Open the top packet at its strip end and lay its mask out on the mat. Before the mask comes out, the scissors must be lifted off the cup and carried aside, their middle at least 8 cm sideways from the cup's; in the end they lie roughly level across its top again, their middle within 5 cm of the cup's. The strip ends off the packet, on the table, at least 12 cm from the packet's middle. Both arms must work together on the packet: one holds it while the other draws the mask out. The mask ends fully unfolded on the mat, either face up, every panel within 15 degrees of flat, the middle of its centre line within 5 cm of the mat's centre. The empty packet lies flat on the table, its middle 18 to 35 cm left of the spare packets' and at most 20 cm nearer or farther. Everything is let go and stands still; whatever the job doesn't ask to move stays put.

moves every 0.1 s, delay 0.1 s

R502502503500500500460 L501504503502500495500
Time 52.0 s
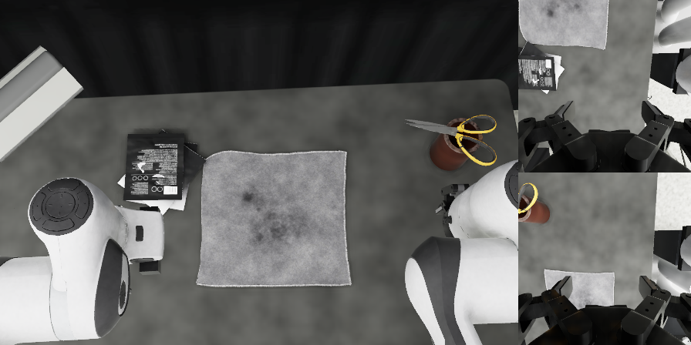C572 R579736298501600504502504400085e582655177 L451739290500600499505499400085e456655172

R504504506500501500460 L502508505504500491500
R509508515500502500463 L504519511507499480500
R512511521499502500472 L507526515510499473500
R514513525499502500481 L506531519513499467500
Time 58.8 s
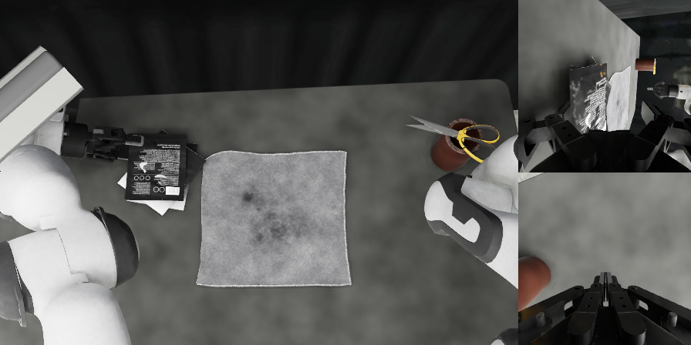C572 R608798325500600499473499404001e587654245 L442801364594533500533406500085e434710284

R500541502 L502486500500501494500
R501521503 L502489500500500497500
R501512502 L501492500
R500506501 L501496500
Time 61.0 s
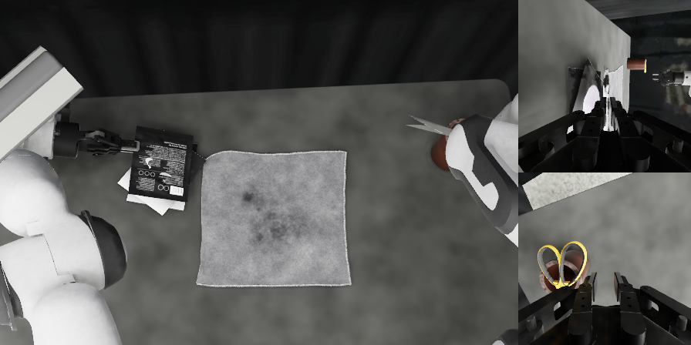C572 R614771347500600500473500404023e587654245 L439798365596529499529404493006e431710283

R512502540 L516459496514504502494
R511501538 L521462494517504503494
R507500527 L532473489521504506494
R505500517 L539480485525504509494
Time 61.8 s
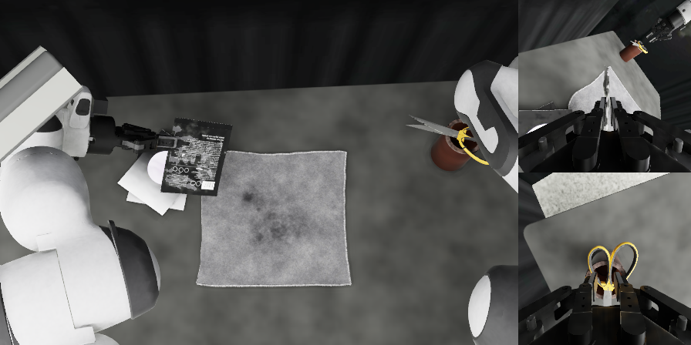C572 R619772364500600500473500404023e589661259 L466775357589545510539438432006e450672266

L547485482529504511494
L547485483529504510494
L544485484528503510494
L541486485527503509494
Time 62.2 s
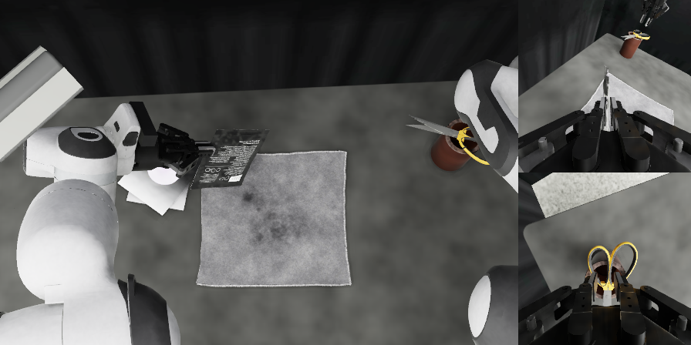C572 R619772363500600500473500404023e589661259 L486768350583550525540478411006e457658250

L530490489519502507494
L519494492512501504494
L504498499506500502494
hold
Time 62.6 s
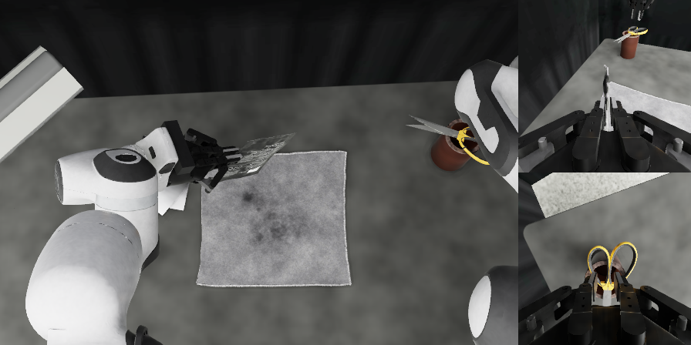C572 R619772363500600499473500404023e589661259 L495765347580550533538500408006e459653241

hold
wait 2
R500504499500502500500
R500508498500504500500
R500515497500506500500
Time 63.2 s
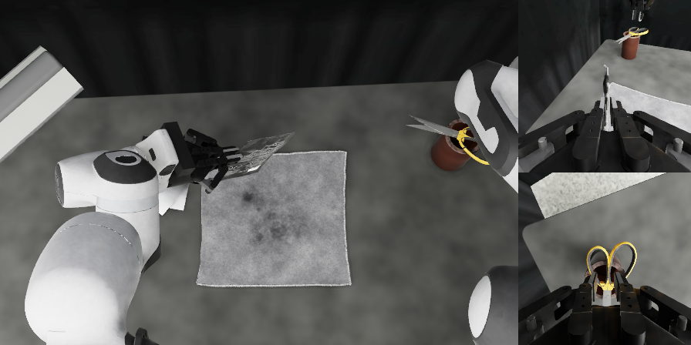C572 R619773363500600499470499405023e589661259 L494765347580550533538500408006e459653240

R500520497501507500500
R500519498501505500500
R500515499501503500500
R500510501
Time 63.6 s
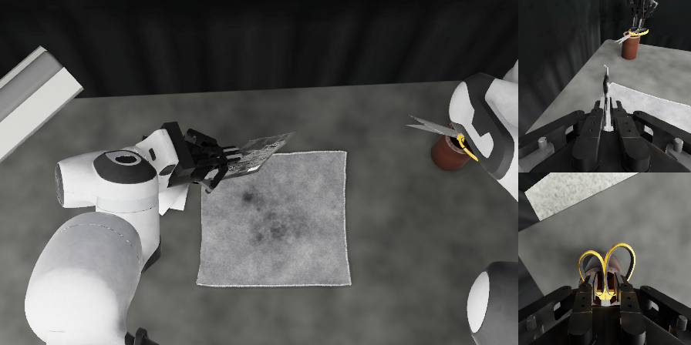C572 R619780361500600499463499407023e589662260 L494765347580550533538500408006e459653240

R500510501
R501510501
R500509501
R500506502
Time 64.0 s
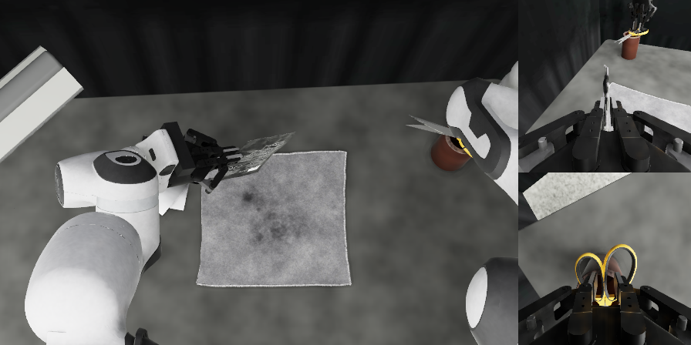C572 R619784361500600499463499407023e589663261 L494765347580550533538500408006e459653240

R500505502
R500503502
R500502502
hold
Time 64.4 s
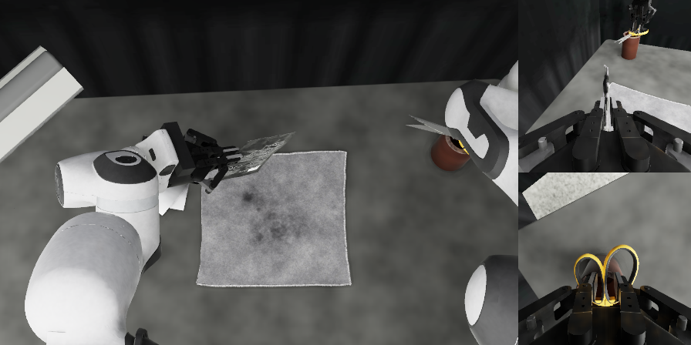C572 R619785361500600499463500407023e589664262 L494765347580550533538500408006e459653240

hold
hold
hold
hold
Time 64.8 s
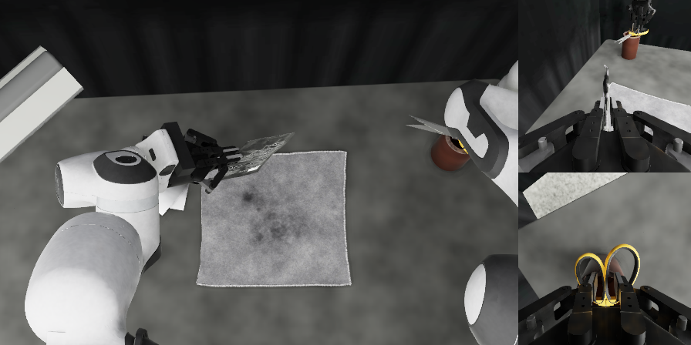C572 R619785362500600500463500407023e589664262 L494765347580550533538500408006e459653240

hold
R500500500500500500477
R500501500500500500477
R500501500500500500480
R500501499500500500488
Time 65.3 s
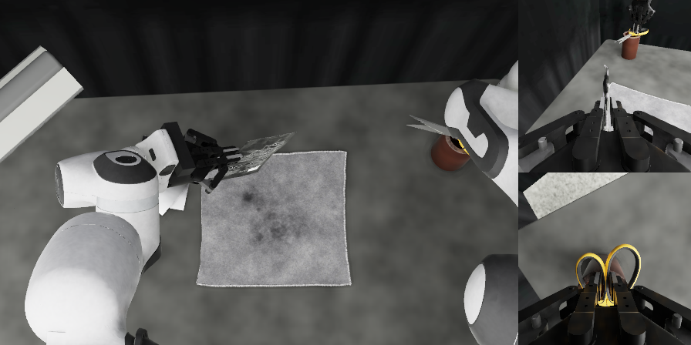C572 R619785362500600500463500407011e589664262 L494765347580550533538500408006e459653240

R500501499500500500488
R500501499500500500488
R500497499
R500493499
R496487490
R493482480
R485487460
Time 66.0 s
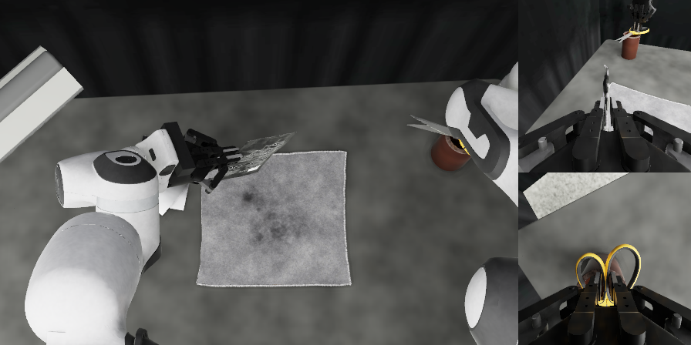C572 R617781358499600500463500407011e588661257 L494765347580550533538500408006e459653240

R481494447
R478504441
R478506443
R483521452
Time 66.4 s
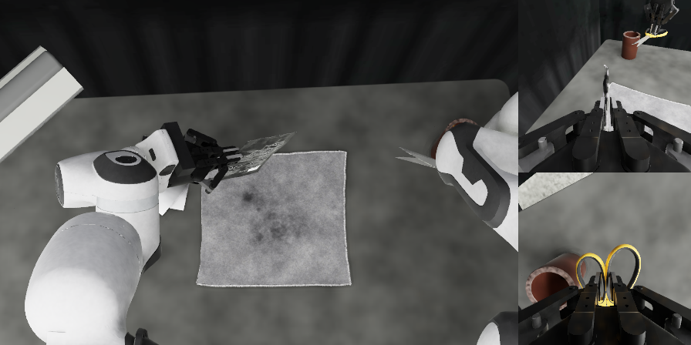C572 R609782336499600499463499407011e586653245 L494765347580550533538500408006e459653240

R486534460
R492550476
R494555489
R497548500
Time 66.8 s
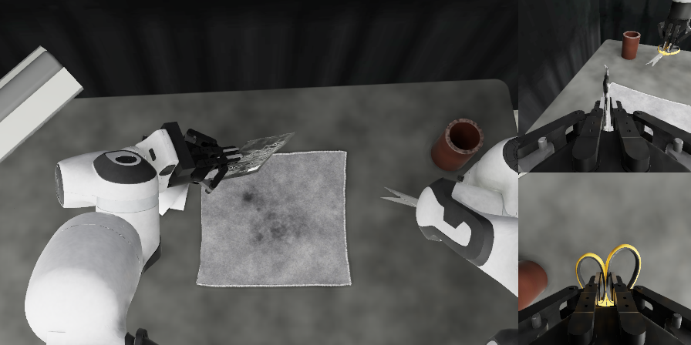C572 R604800324500600499463500407011e585654246 L494765347580550533538500408006e459653240

R499539502
R500519503
R500511502
R499504502
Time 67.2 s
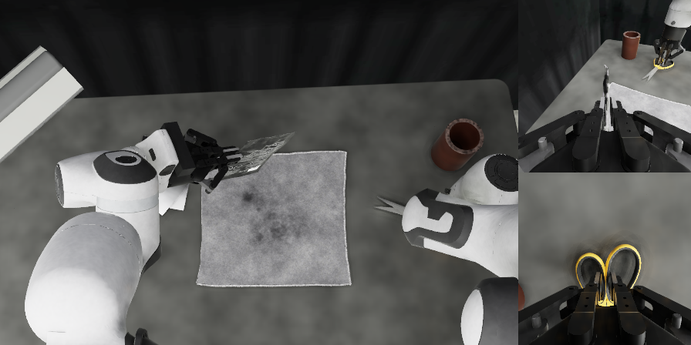C572 R604812324500600500463500407011e586659257 L494765347580550533538500408006e459653240

R499503502
R499501502
hold
hold
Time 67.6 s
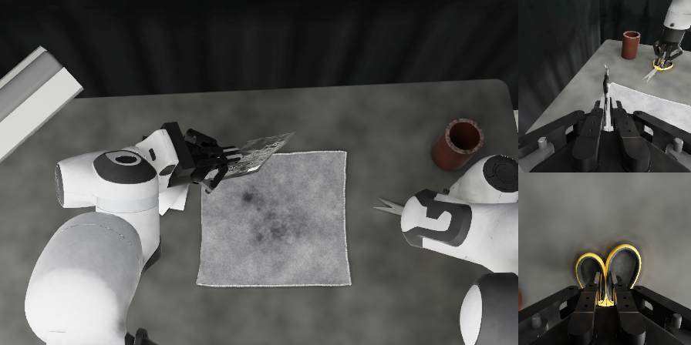C572 R604813324500600500463500407011e586660258 L494765347580550533538500408006e459653240

hold
hold
hold
hold
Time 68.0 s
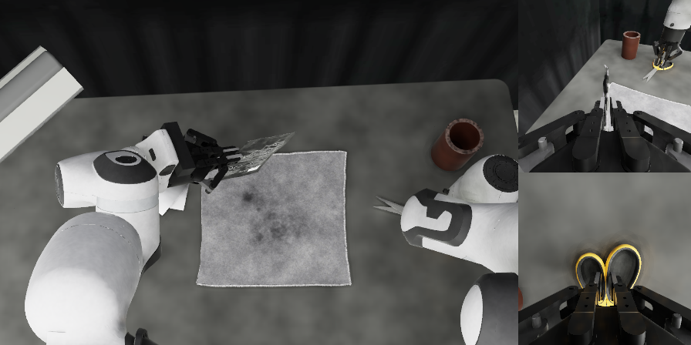C572 R604813324500600500463500407011e586660258 L494765347580550533538500408006e459653240

R500499500500500500514
R500499499500500500513
R500498499500500500513
R500496499499500500505
